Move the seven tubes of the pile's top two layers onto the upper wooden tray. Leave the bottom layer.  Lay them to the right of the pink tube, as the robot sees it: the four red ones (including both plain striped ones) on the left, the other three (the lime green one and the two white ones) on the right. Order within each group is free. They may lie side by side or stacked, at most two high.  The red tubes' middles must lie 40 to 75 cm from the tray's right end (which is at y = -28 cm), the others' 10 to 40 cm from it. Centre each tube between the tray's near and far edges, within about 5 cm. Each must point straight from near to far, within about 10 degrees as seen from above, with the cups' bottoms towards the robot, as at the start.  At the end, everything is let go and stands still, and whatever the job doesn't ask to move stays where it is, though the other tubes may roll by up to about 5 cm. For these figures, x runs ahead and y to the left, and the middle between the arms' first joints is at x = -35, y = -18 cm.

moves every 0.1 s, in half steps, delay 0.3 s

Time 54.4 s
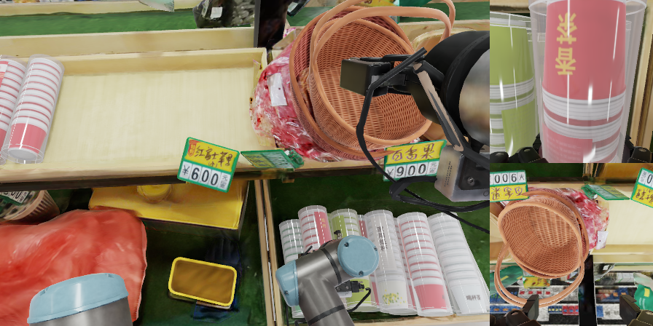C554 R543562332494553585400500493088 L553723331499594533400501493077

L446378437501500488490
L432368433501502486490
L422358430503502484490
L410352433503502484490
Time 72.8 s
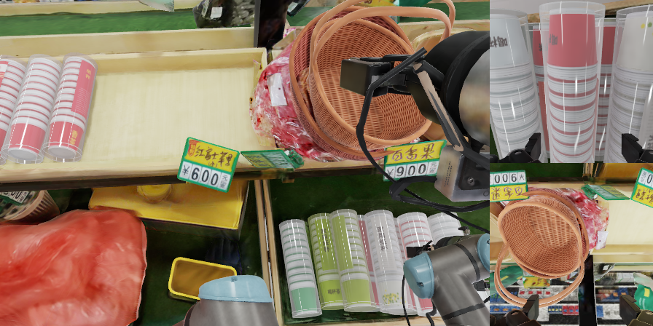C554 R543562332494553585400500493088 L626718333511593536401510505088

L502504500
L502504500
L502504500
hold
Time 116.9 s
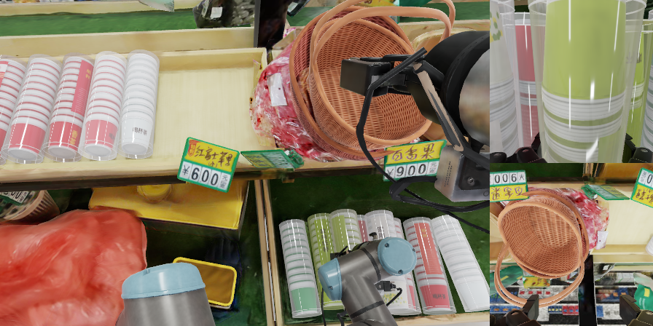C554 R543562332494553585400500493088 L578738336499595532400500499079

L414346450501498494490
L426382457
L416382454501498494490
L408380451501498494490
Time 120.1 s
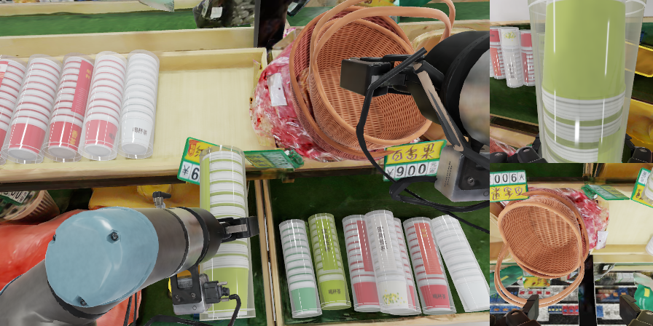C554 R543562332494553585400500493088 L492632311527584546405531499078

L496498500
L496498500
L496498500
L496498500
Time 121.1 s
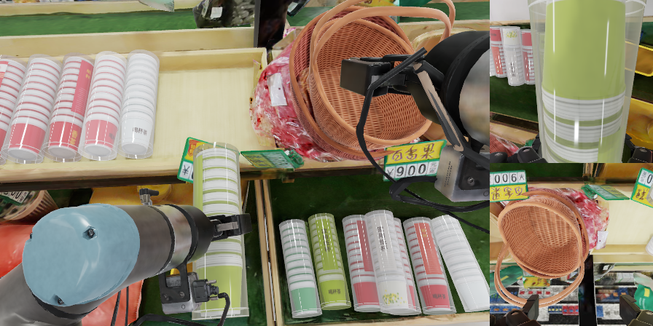C554 R543562332494553585400500493088 L490630311528584546405532499078

L503496506
L506484525500500502490
L509466557498500504490
L511450597
L509436645495500506490
L498428695495500506490
L480428741
L477448701
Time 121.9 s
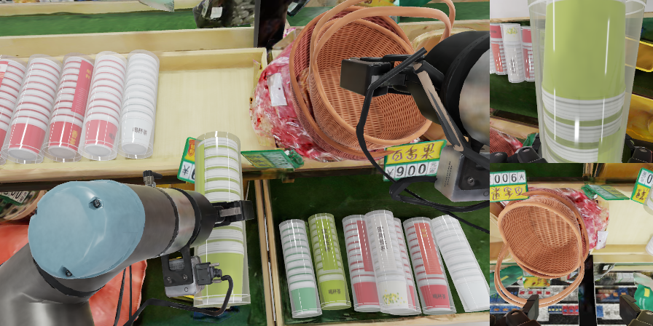C554 R543562332494553585400500493088 L491625319527585546405531498078

L450458730
L418470753
L427480706
L394490731504500500490
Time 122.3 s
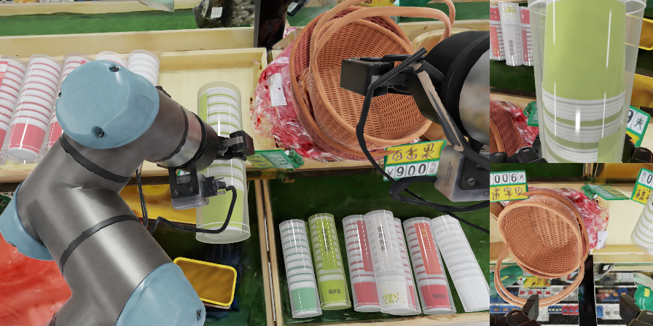C554 R543562332494553585400500493088 L490618341525586544404529498078

L361502740
L382506692
L357514696506500501490
L346522683506500501490
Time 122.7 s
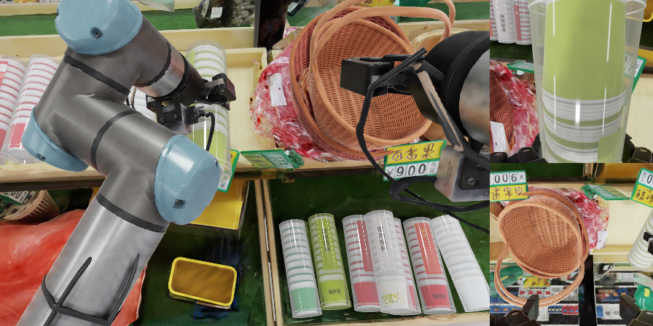C554 R543562332494553585400500493088 L480615371525586545404529498078

L346526666506500501490
L367524632506500499490
L405518590
L443512553
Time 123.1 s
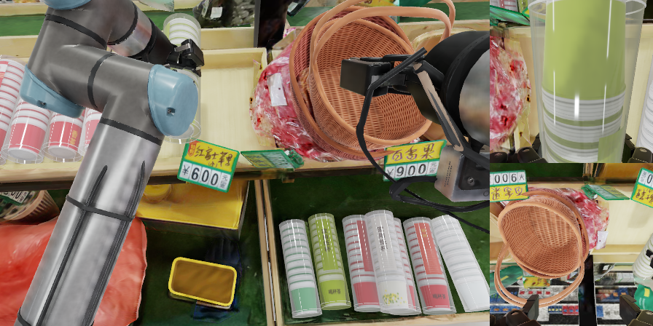C554 R543562332494553585400500493088 L465616392525585546404529498078

L469506527
L487504515
L493502507
L498502504
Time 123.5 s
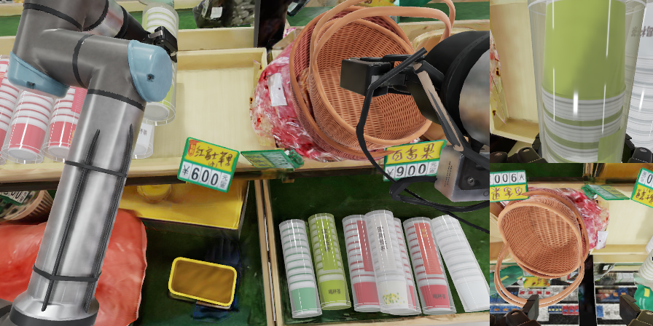C554 R543562332494553585400500493088 L452618404525584548404529499078

hold
hold
hold
hold
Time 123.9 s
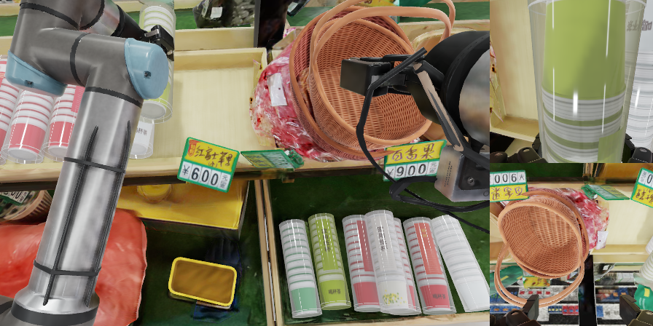C554 R543562332494553585400500493088 L450619406525584548404530499078

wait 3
L504512500499498512490
L506524501498496522490
L506532501497494530490
L506538499496494538490
L506542499498492542490
L506540499498492542490
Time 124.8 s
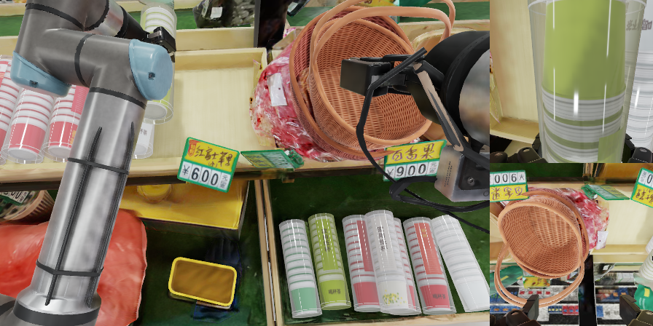C554 R543562332494553585400500493088 L451621406520585548403524498078

L506540499498492542490
L506540499498492542490
L504538498498492542490
L504540498498492542490
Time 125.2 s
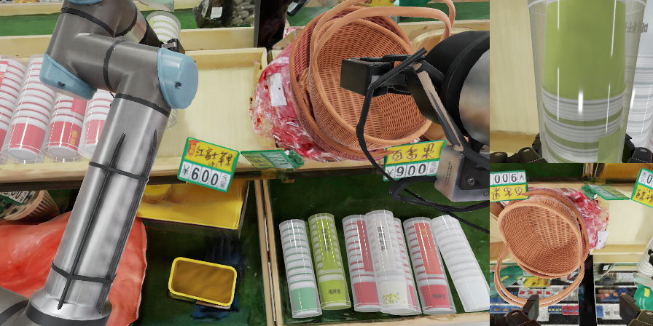C554 R543562332494553585400500493088 L452626406504588547400507495078

L504542498498492544490
L504542498496494542490
L506544499496494542490
L506544501496492544490
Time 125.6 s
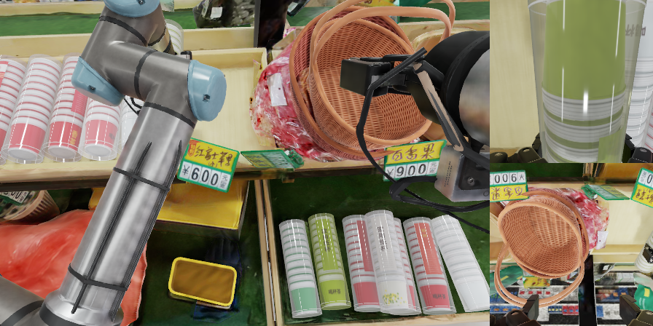C554 R543562332494553585400500493088 L453630406489588547401492492078

L506542501496492542490
L504544500497494534490
L502546500497496528490
L500548500498496522490
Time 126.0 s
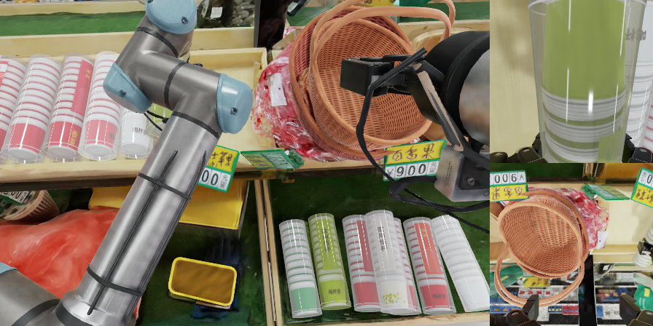C554 R543562332494553585400500493088 L453636406470585545405473489078

L500550500498498518490
L498544500499498514490
L498542500499498508490
L496540500
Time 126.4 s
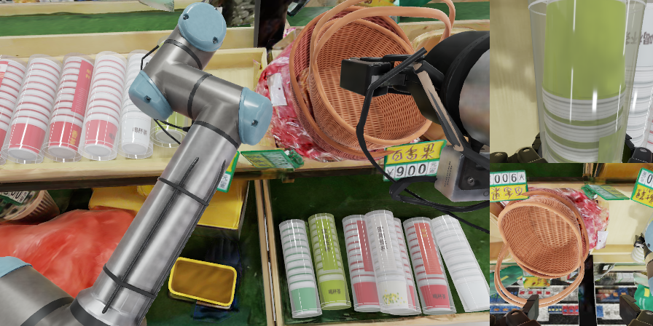C554 R543562332494553585400500493088 L454642406460581543409462487078

L494542499
L494532499
L496522500
L496510500
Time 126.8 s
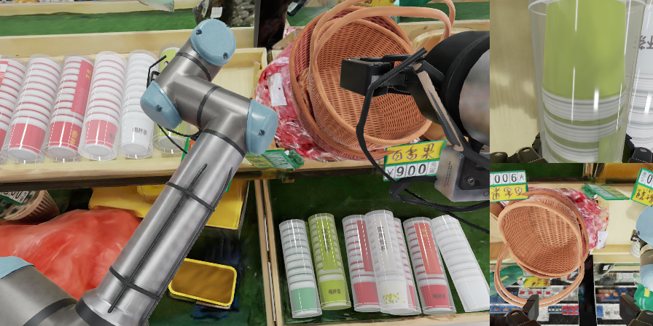C554 R543562332494553585400500493088 L454647406457580542410459487078

L496504500502500500514
L496500500500500500511
L496500500500500500511
L498500500500500502511
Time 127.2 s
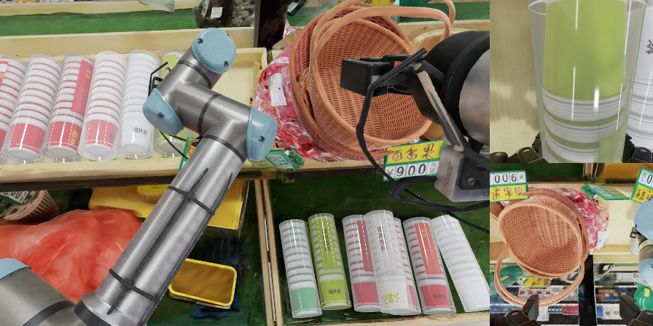C554 R543562332494553585400500493088 L454650406457580543410459486078

L498500500500500502509
hold
hold
hold
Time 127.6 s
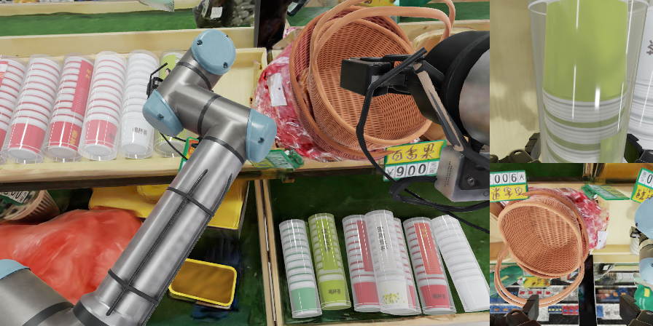C554 R543562332494553585400500493088 L453650406457579543410459486088

hold
hold
hold
hold
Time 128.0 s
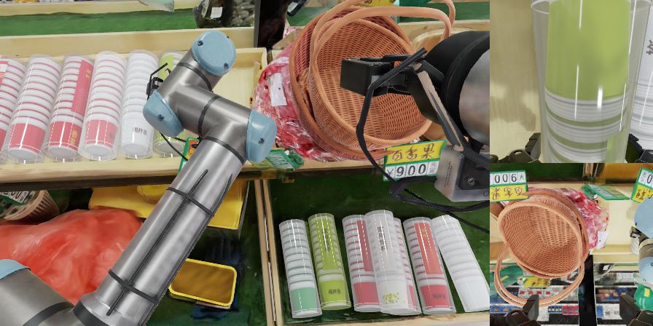C554 R543562332494553585400500493088 L453650406456579543410458486088

L508480497
L519462494
L531432487500500498500
L544412480
L547396452499502486500
L547386426500504478500
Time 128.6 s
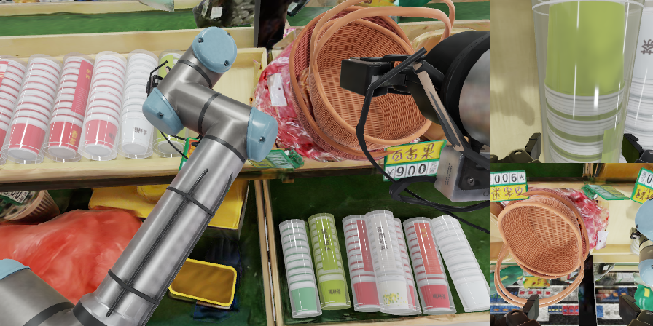C554 R543562332494553585400500493088 L454647406457579543410458486088

L542386399501506466500
L535384381504508458500
L530392374504508456500
L526402376504508456500
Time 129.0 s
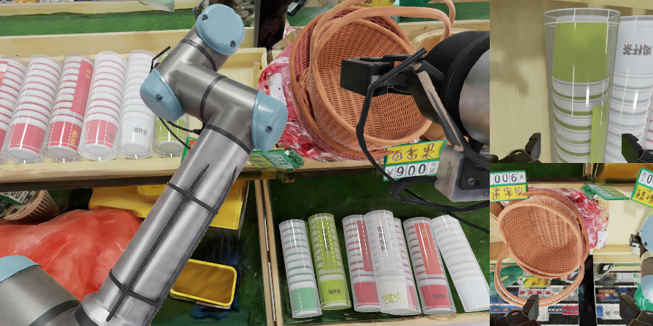C554 R543562332494553585400500493088 L460634400462582543408463487088

L519430407501506468500
L512454437502504478500
L507476465501504488500
L504490482501502494500
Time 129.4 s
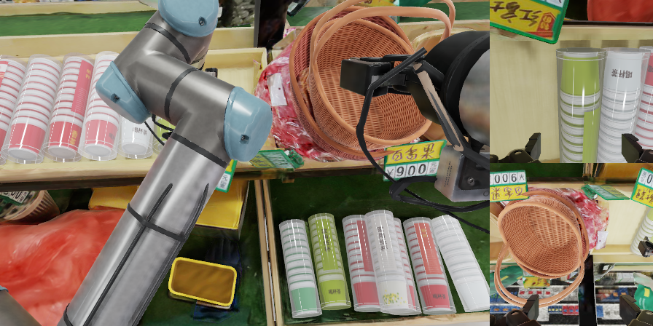C554 R543562332494553585400500493088 L463623387476586545403479489088

L503496492
hold
hold
hold
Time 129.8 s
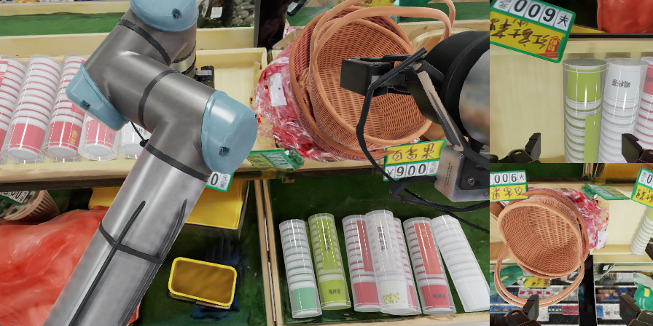C554 R543562332494553585400500493088 L464618381483587546401486491088

hold
L507504495
L524514476499500494500
L549528446499502488500
L579546411498502482500
L600568375496504476500
L613590344495504471500
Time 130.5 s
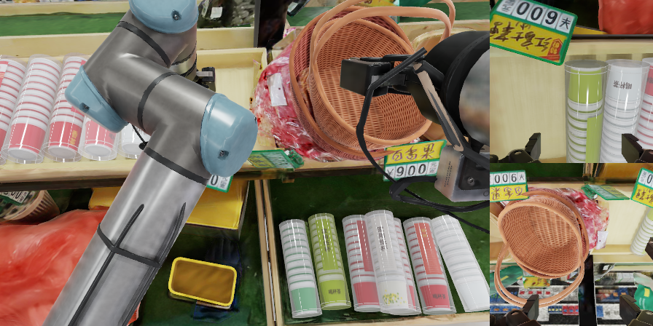C554 R543562332494553585400500493088 L466619380484587546401487491088

L615612318493504469500
L609630299491504467500
L581606343492502475500
L567614342490502475500
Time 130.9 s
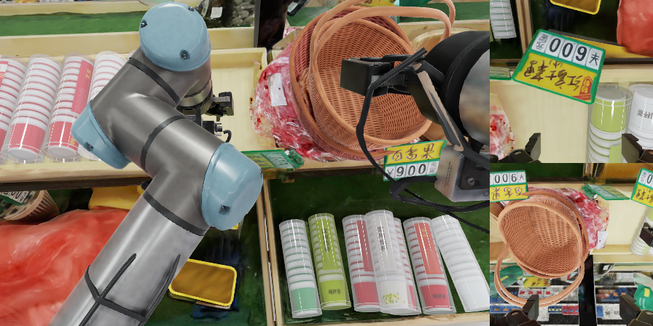C554 R543562332494553585400500493088 L477626366493589545400496493088

L555618344488502477500
L547622346488502479500
L537616361488502481500
L524594390491502485500
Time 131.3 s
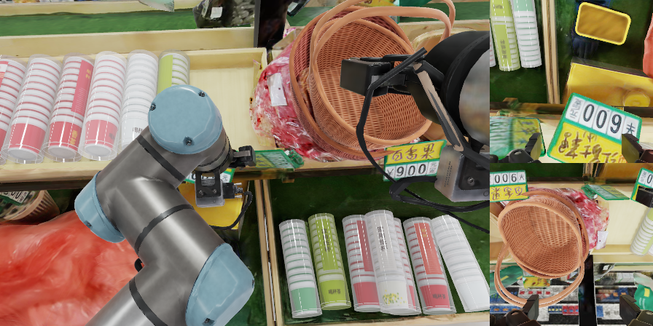C554 R543562332494553585400500493088 L489641343505591542401509494088

L515564427493500489500
L508538459497500494500
L504520478
L501510490
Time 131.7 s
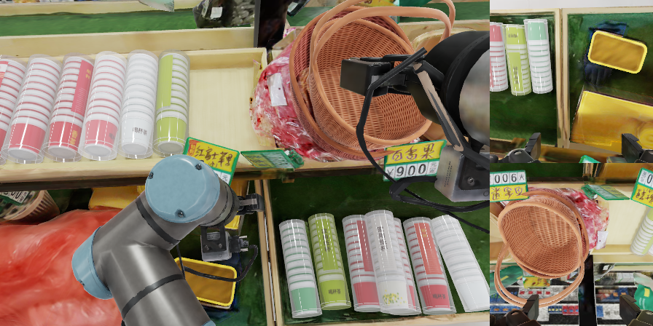C554 R543562332494553585400500493088 L493654327513592537401516495088

L500504496
hold
hold
hold
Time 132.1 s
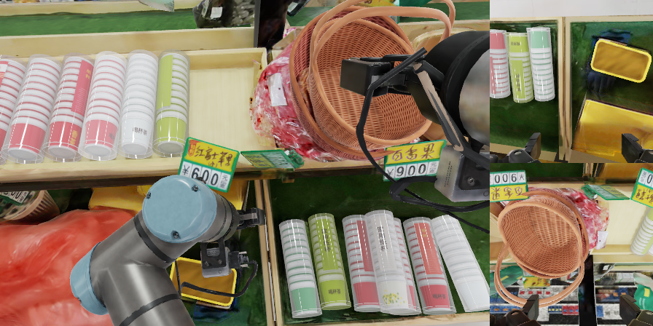C554 R543562332494553585400500493088 L494656324514592537402517494088

L510502505
L537506515500502502500
L581512532500502504500
L634522549499504506500
L689538562497506510500
L740562571497508512500
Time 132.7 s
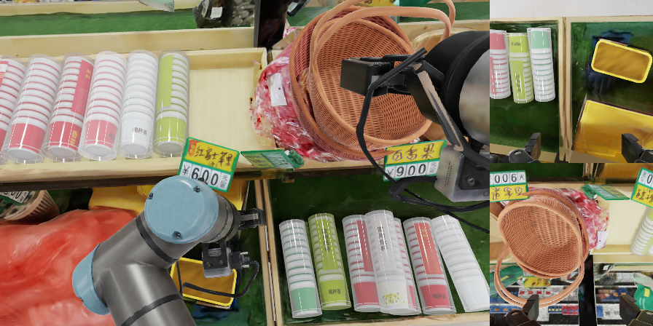C554 R543562332494553585400500493088 L495657325514592537402517495088

L700556557497506510500
L730580556499508510500
L756608550499508510500
L709592538499506508500
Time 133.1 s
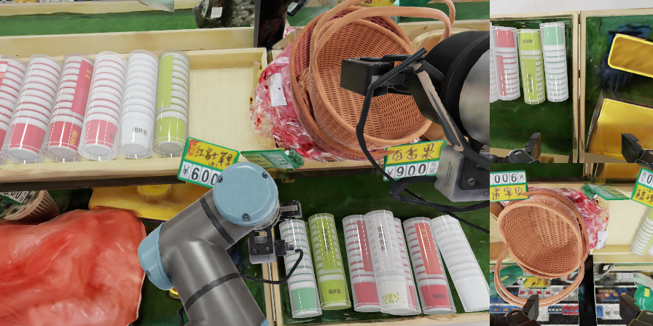C554 R543562332494553585400500493088 L515661331512593535401514497088

L740624530499508510500
L677598519499506508500
L710630514501506510500
L731662503501508510500
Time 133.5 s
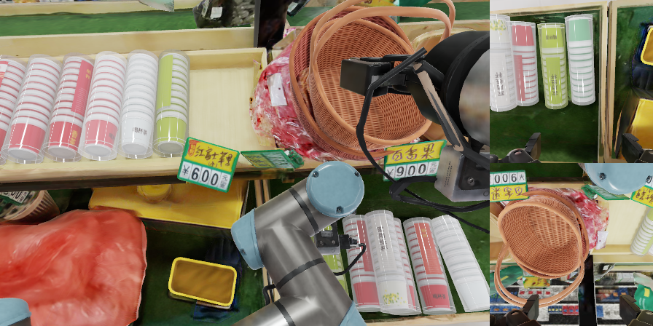C554 R543562332494553585400500493088 L546673338509593534400509500088

L689636500501506508500
L702662491501508508500
L695674480501508510500
L652640482501506508500
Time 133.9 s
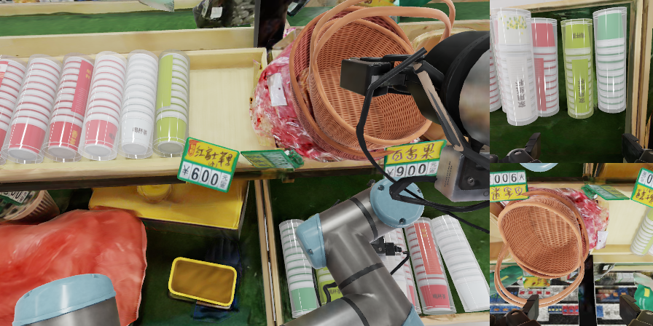C554 R543562332494553585400500493088 L567686339507594534400506503088

L645644477501506508500
L623630477501504506500
L598608479502504504500
L568578484
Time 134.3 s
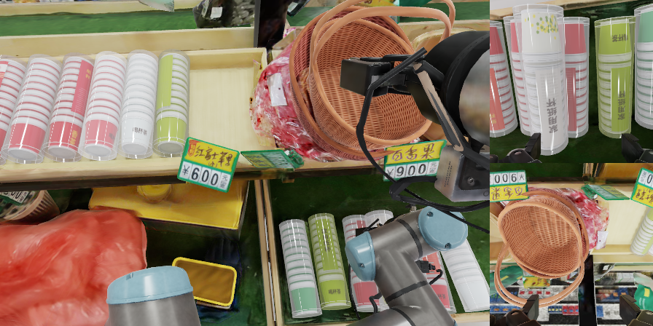C554 R543562332494553585400500493088 L592707337504594534400502506088

L541548492
L522526496
L510514499
L506508501
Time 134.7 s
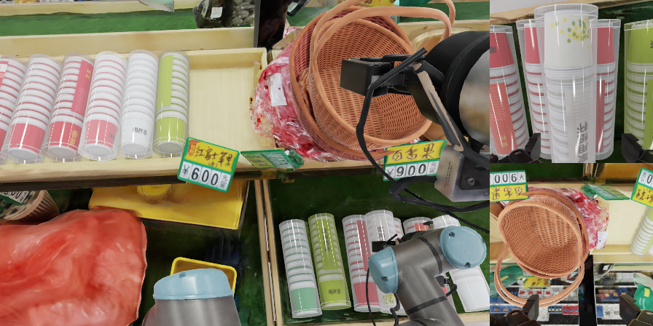C554 R543562332494553585400500493088 L603719335503594535400500508088

L504504500
hold
hold
hold
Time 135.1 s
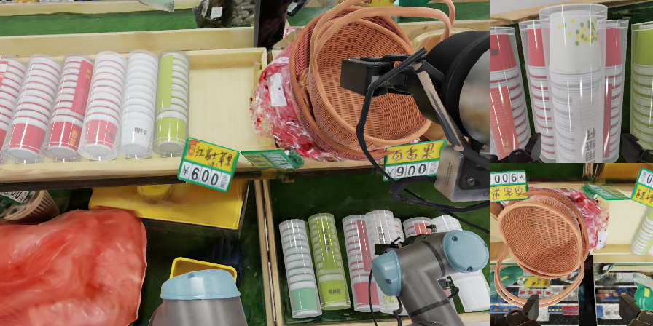C554 R543562332494553585400500493088 L604720335503594535400500508088

hold
L500514502500498502500
L500526502498496502500
L500538502498494502500
L498544504498492500500
L498548504498492500500
L497550506498492500500
L497542506498492500500
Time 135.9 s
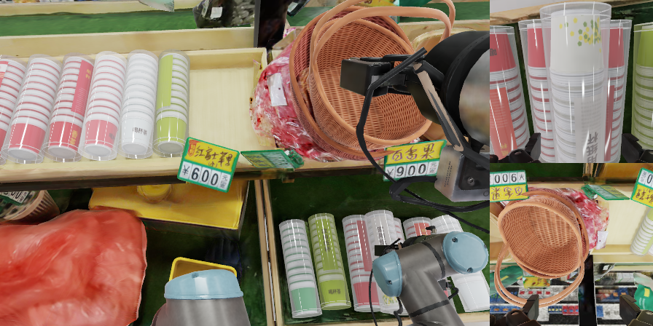C554 R543562332494553585400500493088 L604722335502594535400500507088

L498542504
L498544504
L498546504
L496550504
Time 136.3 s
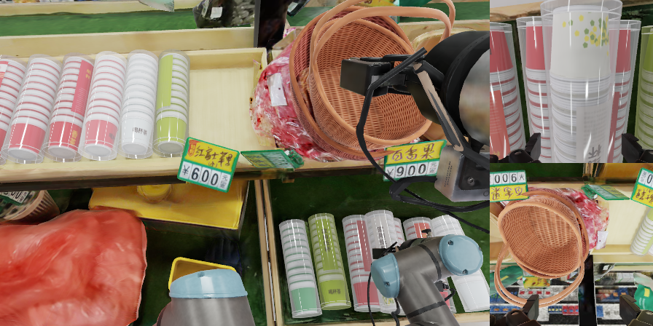C554 R543562332494553585400500493088 L605728335501594534400500503088

L496544504
L496544502
L496546502
L498540502
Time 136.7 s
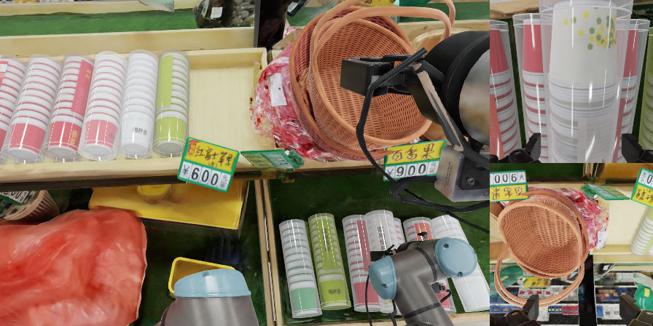C554 R543562332494553585400500493088 L605733335501594534400500502088

L498530502
L498520502
L498510502498500500460
L496502502498500500460
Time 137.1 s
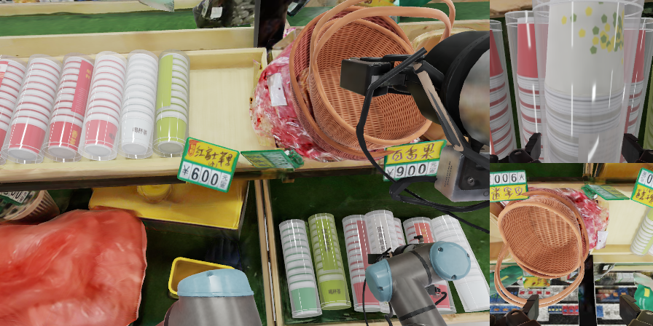C554 R543562332494553585400500493088 L604738335501594534400500502088

L496480502500500500460
L498460502
L483430490500500498460
L472402481501500492460
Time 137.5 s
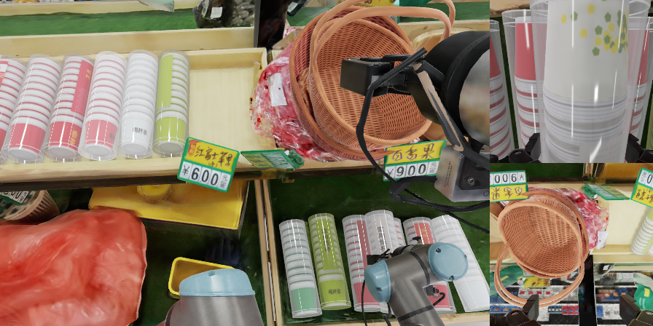C554 R543562332494553585400500493088 L604739335501594534400500502085

L445380465499498484460
L418372450500496480490
L397366440500496474490
L414394452500496480490
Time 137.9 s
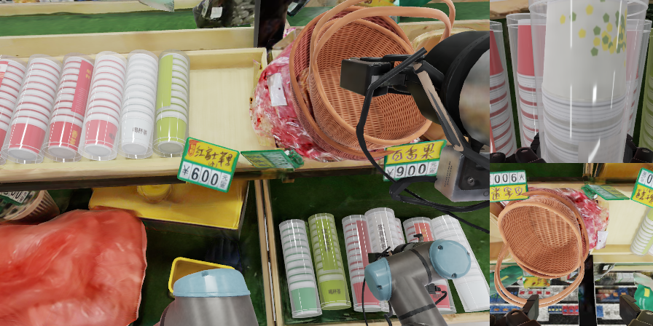C554 R543562332494553585400500493088 L603733335501594533400501502080

L406394451500498478490
L400392451500498476490
L388382449502498474490
L376372448502496474490
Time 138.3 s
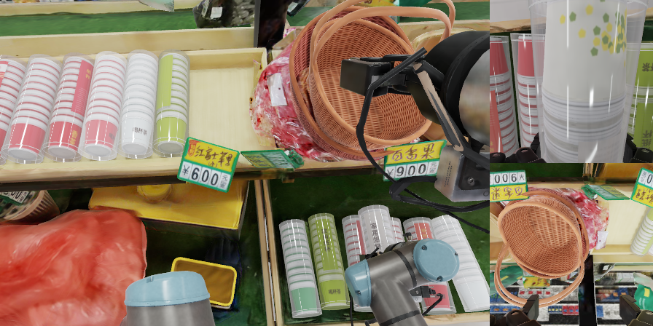C554 R543562332494553585400500493088 L591718328510594533401510500080

L403398459502498480490
L399396460502498480490
L395392462502498480490
L383380461502498478490
